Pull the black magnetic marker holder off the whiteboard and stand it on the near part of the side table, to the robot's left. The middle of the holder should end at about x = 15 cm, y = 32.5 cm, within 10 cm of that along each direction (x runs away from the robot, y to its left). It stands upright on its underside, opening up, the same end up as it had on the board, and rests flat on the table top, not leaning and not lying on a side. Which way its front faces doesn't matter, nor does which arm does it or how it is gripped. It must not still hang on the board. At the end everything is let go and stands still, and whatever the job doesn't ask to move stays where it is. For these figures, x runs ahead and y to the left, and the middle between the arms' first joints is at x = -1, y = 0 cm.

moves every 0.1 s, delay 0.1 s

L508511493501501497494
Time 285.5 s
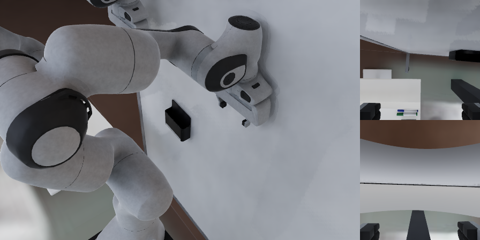C547 R538668417504600502560499420078e444586345 L455673513497600499563501423078e367586442

L516522487501502494494
L516524485501502494500
L519533479500501494496
L522537477500501493500
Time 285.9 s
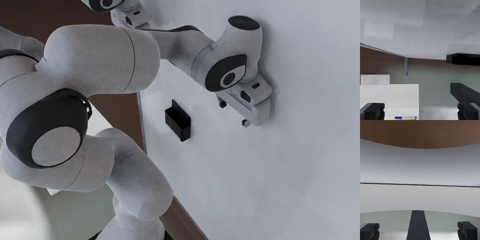C547 R538668417504600502560499420078e444586345 L458675512501600501562500421071e366586443

L525540476500501493500
L526543475500502493496
L527544475500502492500
L526544475500501492500
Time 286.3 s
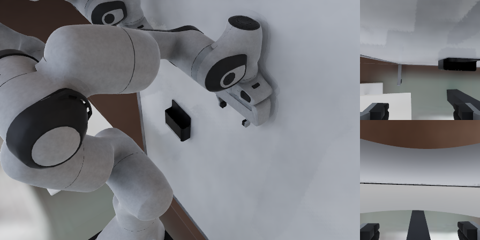C547 R538668417504600502560499420078e444586345 L464684506509600503560497420062e368584446

L526545476500501492500
L525546477500502492496
L525545478500502492500
L524548481501502493492
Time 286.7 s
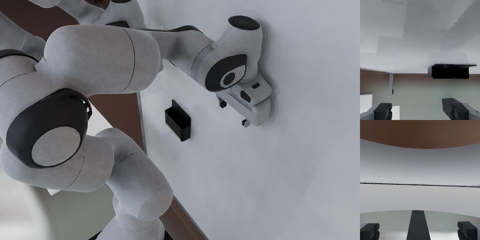C547 R538668417504600502560499420078e444586345 L473696499521598504557491418053e378581454

L522550484502502495500
L520551488503502497500
L518553494505501500500
L517552498506501503500
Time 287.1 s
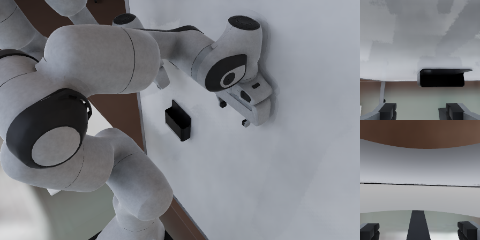C547 R538668417504600502560499420078e444586345 L479707493529596506555489417048e394579463

L516547501505500504500
L516541502505499504500
L513529501504500503500
L510525502504501503500
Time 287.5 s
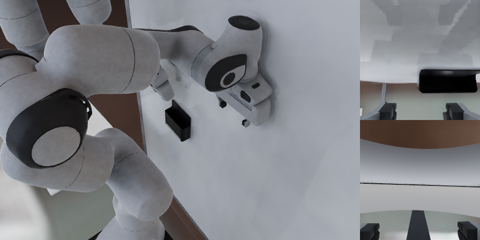C547 R538668417504600502560499420078e444586345 L482718492527596510556493418048e412581467

L508521504504501502500
L505519506504500502500
L504518506503499501500
L504517505503499501500
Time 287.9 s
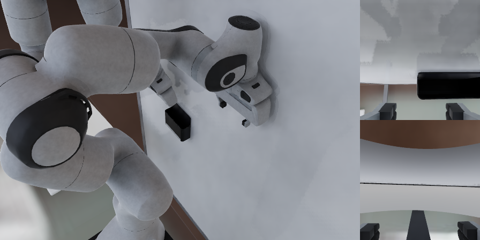C547 R538668417504600502560499420078e444586345 L485724492526596513556496417048e422584467

L504517504503500501500
L505517502
L505517502502499502500
L504514501
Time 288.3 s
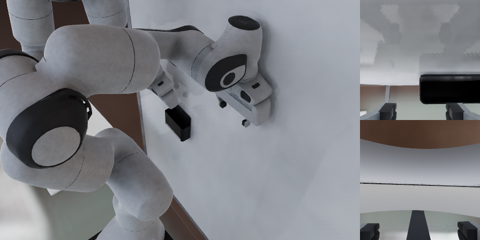C547 R538668417504600502560499420078e444586345 L485726493525596515556498417048e426586467

L503511501
L502508501
L501506501
L501505501
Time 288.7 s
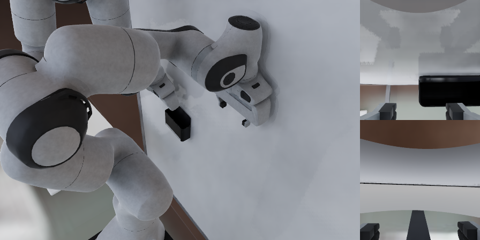C547 R538668417504600502560499420078e444586345 L486728493524596515556499417048e429587467

L501505501
L501505501
L501505502
L500503502
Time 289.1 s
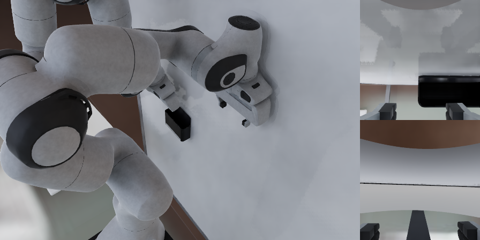C547 R538668417504600502560499420078e444586345 L486729493524596516557499418048e430588467

L500501502
hold
hold
hold
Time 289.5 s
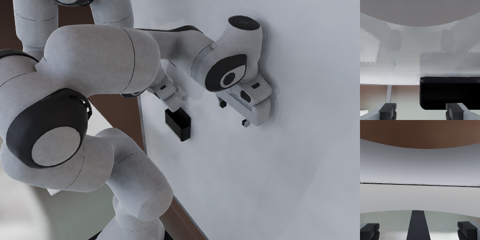C547 R538668417504600502560499420078e444586345 L486730494523596517557501418048e432589467

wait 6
L503506502
L506513505
L509519507
L511526508
L510531506
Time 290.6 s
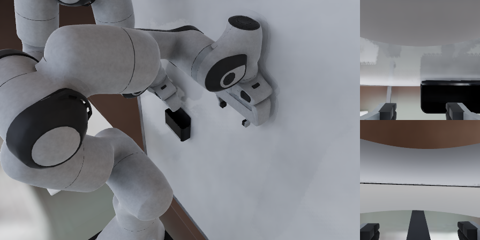C547 R538668417504600502560499420078e444586345 L487731495524596517557501418048e433590468

L508533503
L507533500
L506532498
L506530497
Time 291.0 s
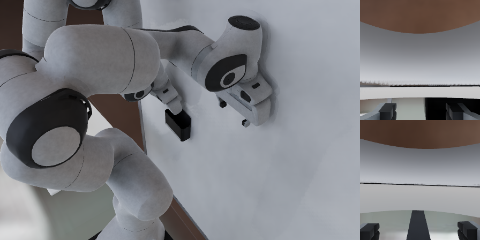C547 R538668417504600502560499420078e444586345 L488737497523596518556502417048e440595472

L506529497
L506522497498499498484
L505516497498499498484
L505511496497500498495
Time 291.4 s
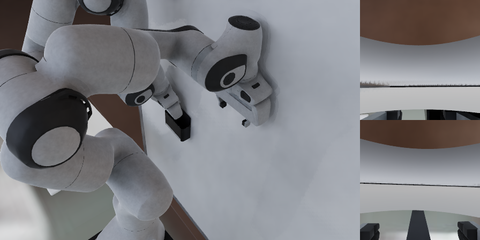C547 R538668417504600502560499420078e444586345 L488743497523596519556503417030e446599474

L505508496497500499508
L504506496497500499500
L504506496497499499500
L503506496
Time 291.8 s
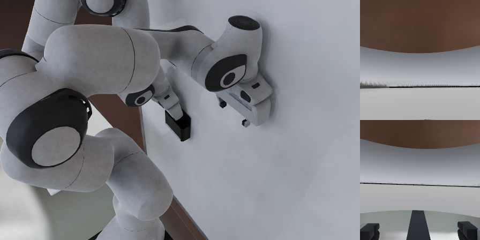C547 R538668417504600502560499420078e444586345 L489744497523595518556502417032e447601475

L502506497498500499468
L501504498499500500468
L501502499500500500483
hold
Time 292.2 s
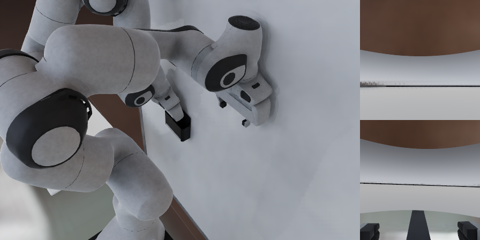C547 R538668417504600502560499420078e444586345 L490745496524596516557500418002e447601477

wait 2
L495499497
L490499494
L484498491
L480497489
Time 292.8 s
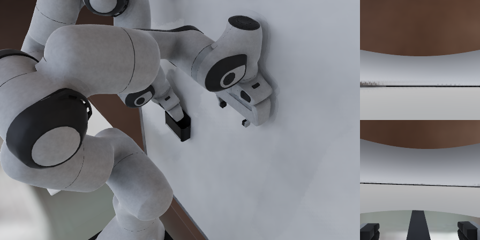C547 R538668417504600502560499420078e444586345 L490746496524596517557500418002e448602477

L477497488
L474497487
L472497487
L473495489
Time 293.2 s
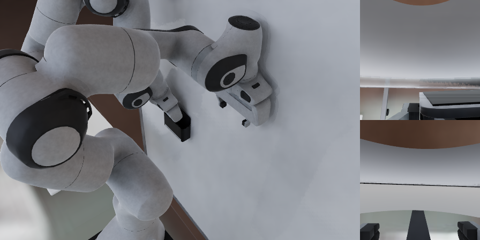C547 R538668417504600502560499420078e444586345 L488746495525595517558500418003e448602477

L476493491
L482491494
L486490496
L490490497
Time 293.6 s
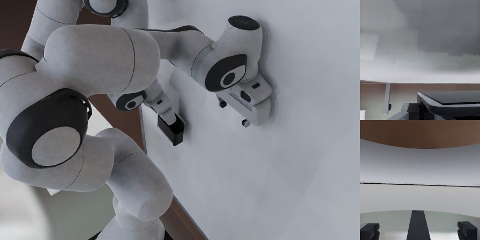C547 R538668417504600502560499420078e444586345 L482746493523596517557501418004e448602477

L492489498
L494489498
L495489498
L495489498
L495489499
L495490499
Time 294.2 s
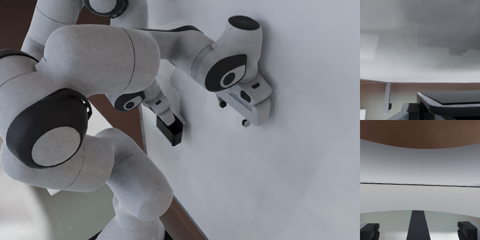C547 R538668417504600502560499420078e444586345 L481746492523596517557501418004e448602477

L496490500
L497493500
L499496499
hold
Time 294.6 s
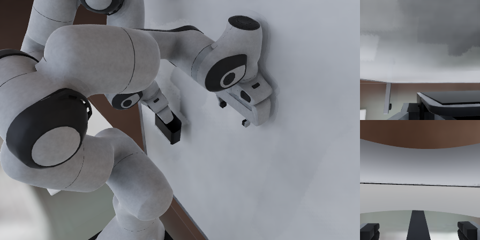C547 R538668417504600502560499420078e444586345 L480744492524596517557501418004e446600476

L501502499
L501504499
L501504500
L501504500
L501503500
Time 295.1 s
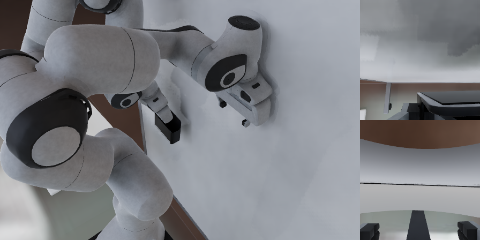C547 R538668417504600502560499420078e444586345 L479743492524596517557500418004e445599476

L502503500
L502503501
L502502501
L495504506499505501496
L487506512499510501496
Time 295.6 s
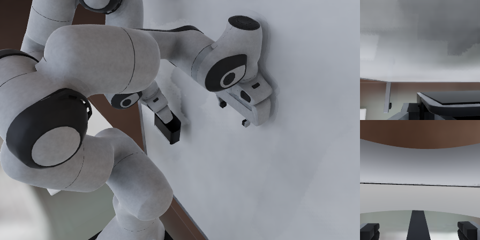C547 R538668417504600502560499420078e444586345 L479743492524596516556500417004e444599477

L474508522498515502496
L462510530498520504496
L465509527500516503496
L463509526500518503496
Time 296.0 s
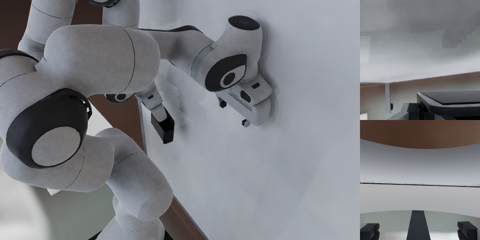C547 R538668417504600502560499420078e444586345 L475745496524597509544498410004e442599485

L463510523499521503496
L471508515500517502496
L467510519499518503496
L464512520499521503496
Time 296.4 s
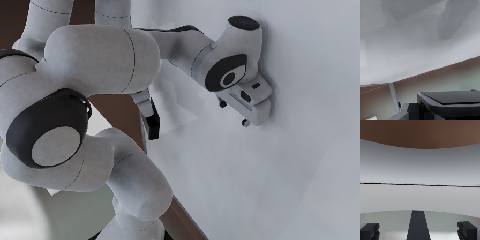C547 R538668417504600502560499420078e444586345 L467746502523597504530497405004e437600495

L459514521498525504496
L455515524498526504496
L453516524498526503496
L455518524498526501496
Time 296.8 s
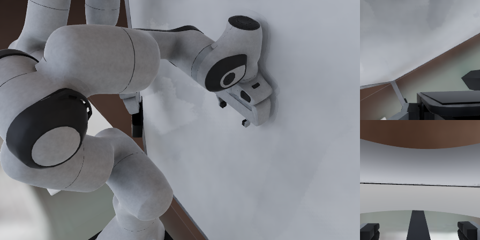C547 R538668417504600502560499420078e444586345 L456749508520598497509496401004e430600504

L468516518499519500496
L468518515499518498496
L467520512499518497496
L468521509498517496496
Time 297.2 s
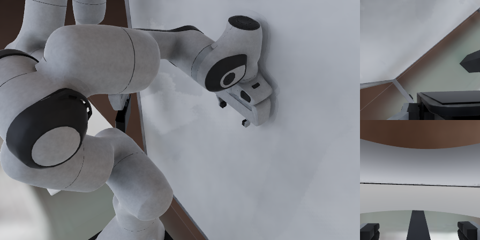C547 R538668417504600502560499420078e444586345 L444751514518598492489494401004e420602513

L463524509498517495496
L460526507498519494496
L466523505499516495496
L466525503499516494496
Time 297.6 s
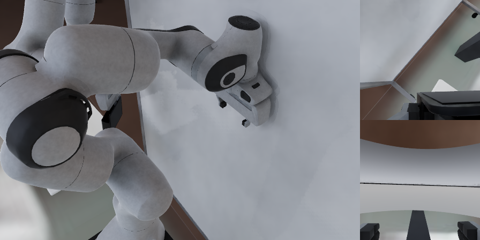C547 R538668417504600502560499420078e444586345 L432756516520597486470492405004e411608523

L467526501499518493496
L470529500499518493496
L473531501499516493496e467538529
L481527501499511494496e472532523
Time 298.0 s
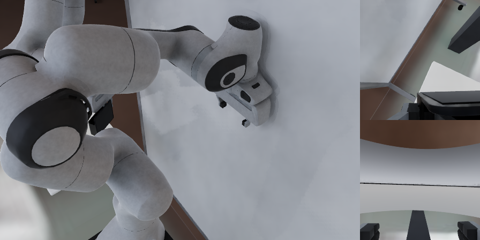C547 R538668417504600502560499420078e444586345 L422762517520596481454492411004e403614530

L489527499499507495496
L495525499499504496496
L500524499500504497496
L502522500500503497496
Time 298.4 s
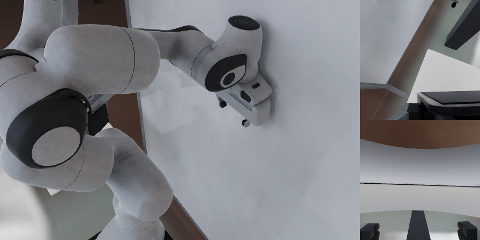C547 R538668417504600502560499420078e444586345 L417767517522595479449493414004e397621534

L503519500501502497496e501522510
L502517500
L503516500
L503515500
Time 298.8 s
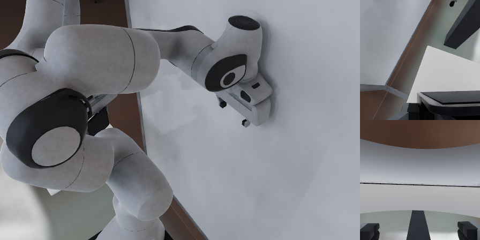C547 R538668417504600502560499420078e444586345 L417772517522595478447492415004e398626537

L503516501
L503516502
L503514501e498515506
L503511501e497512505
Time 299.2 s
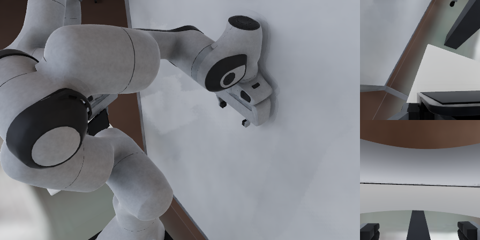C547 R538668417504600502560499420078e444586345 L416774517522595478447493415004e398628538

L503508500
L501506500
L500506500
L500506500
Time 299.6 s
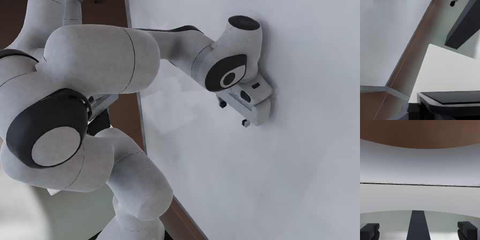C547 R538668417504600502560499420078e444586345 L417775517523595478447493415004e398629539

L501505499
L501504499
L500503498
L500502498
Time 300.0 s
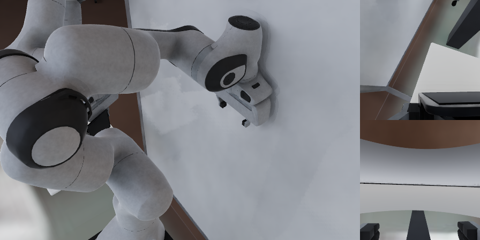C547 R538668417504600502560499420078e444586345 L417776517524595479447495415003e397630539

L500502498
L500502498
L500502498
L500502498
L500502498
L500502498
L500502498
L500502498
L500502498499500501525
L500502498499500501525
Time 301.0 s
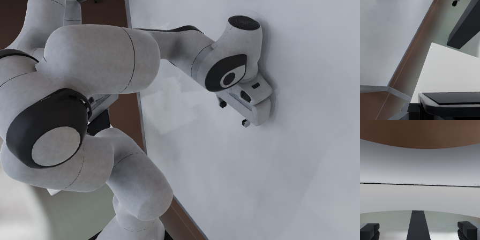C547 R538668417504600502560499420078e444586345 L417776517524595480447495415003e397631539

L500502498499501501521
hold
L499498504
L499498506
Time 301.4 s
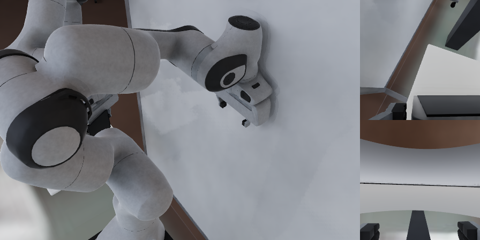C547 R538668417504600502560499420078e444586345 L417777515524595478447494415027e397632540

L499497505
L499497504
L499497502
L499484502
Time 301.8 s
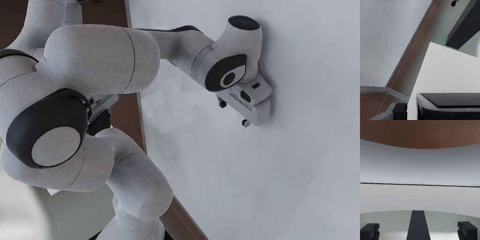C547 R538668417504600502560499420078e444586345 L417778517524595479447494415027e397632539

L499471502
L496455503501500499521
L492441502503499498521
L487435502504497498540
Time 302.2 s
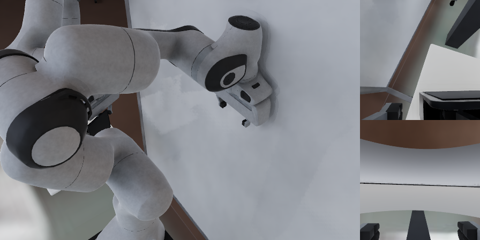C547 R538668417504600502560499420078e444586345 L418773518523595479445495416043e394627537

L483435501505497498528
L488451498504497499518
L492467496502497500500
L498482493
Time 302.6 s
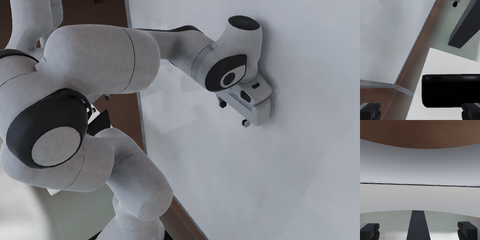C547 R538668417504600502560499420078e444586345 L413759521526595484447500415078e383612528

L504491491
L505494492
L504495493
L503496495
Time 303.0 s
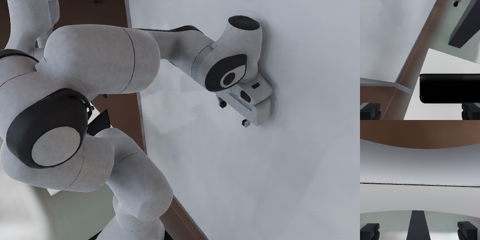C547 R538668417504600502560499420078e444586345 L413756520525595484447500415078e382609526

L501496497
L500497499
L499497500
L499498501
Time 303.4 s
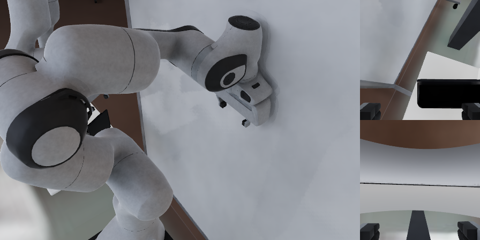C547 R538668417504600502560499420078e444586345 L414756519526595484448500415078e382609525

L499498501
hold
hold
hold
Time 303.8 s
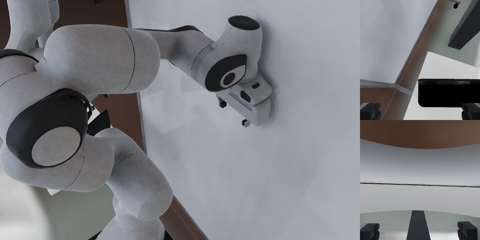C547 R538668417504600502560499420078e444586345 L414755519526595484448500415078e382608525

hold
hold
hold
hold
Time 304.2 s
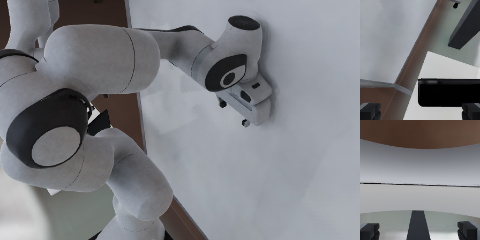C547 R538668417504600502560499420078e444586345 L413755519526595484448500415078e382608525

hold
hold
hold
hold
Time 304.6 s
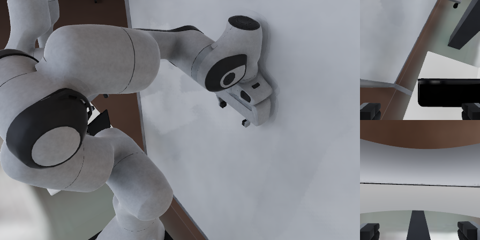C547 R538668417504600502560499420078e444586345 L413755519526595484448500415078e382608525

hold
hold
hold
hold
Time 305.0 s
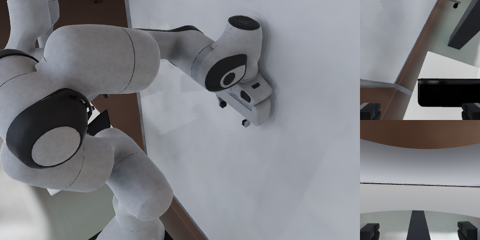C547 R538668417504600502560499420078e444586345 L413755519526595484448500415078e382608525

done
